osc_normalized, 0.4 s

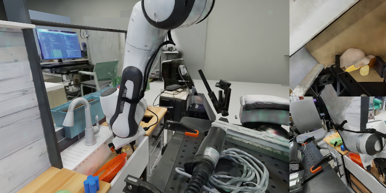R 590 -238 26, -3 -29 -96, 55 80 -26, 60. Camera 213 352 518, 41 -87 -29, -90 -43 0

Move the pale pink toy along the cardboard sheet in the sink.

[0.000, 0.000, 0.002, -0.001, 0.000, -0.013, -0.73]
